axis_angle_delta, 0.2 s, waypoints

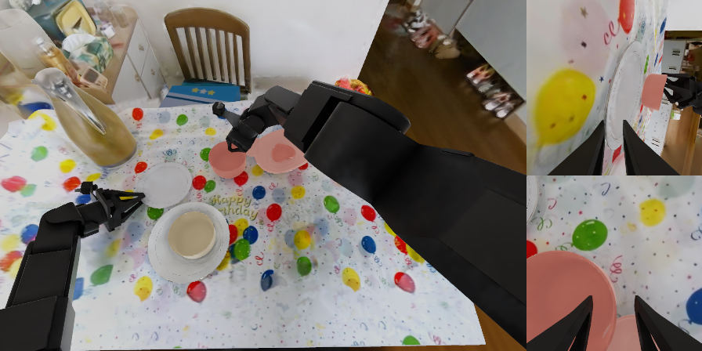R 657 110 46, 12 48 -87, 94 -34 -7, 41. L 485 357 26, 61 -64 -47, 34 -33 88, 17. Base. Camera 219 23 605, 51 0 -86, 1 -100 0

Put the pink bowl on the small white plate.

right position: 0.1 0.1 0.0; rotation: 0.77 -0.22 0.60 0.5; gripper: 4.2
left position: 0.1 0.0 0.1; rotation: 0.66 0.73 0.19 0.4; gripper: 1.9
base: 0.0 0.0 0.1
